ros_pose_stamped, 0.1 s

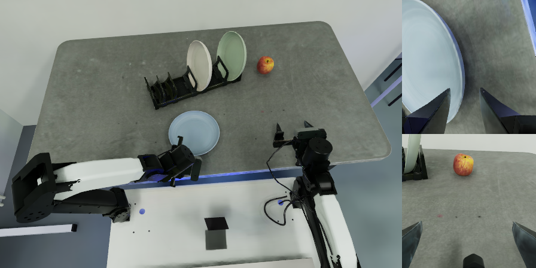R 237 -301 101, 96 1 -29, 2 -100 1, 94. L 169 88 45, 54 -25 -80, -76 26 -60, 30. Camera -157 38 831, 46 -2 -89, -7 -100 -1
right_pose: {position: {x: 0.2367, y: -0.3008, z: 0.1005}, orientation: {x: -0.804, y: -0.010, z: -0.594, w: 0.002}}
right_gripper: {position: 0.0938}
left_pose: {position: {x: 0.1686, y: 0.0879, z: 0.0452}, orientation: {x: -0.542, y: 0.779, z: -0.272, w: 0.158}}
left_gripper: {position: 0.0297}

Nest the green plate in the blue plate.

right_pose: {position: {x: 0.2367, y: -0.3008, z: 0.1006}, orientation: {x: -0.804, y: -0.009, z: -0.594, w: 0.002}}
left_pose: {position: {x: 0.1762, y: 0.0752, z: 0.0731}, orientation: {x: -0.593, y: 0.729, z: -0.310, w: 0.140}}
left_gripper: {position: 0.0324}
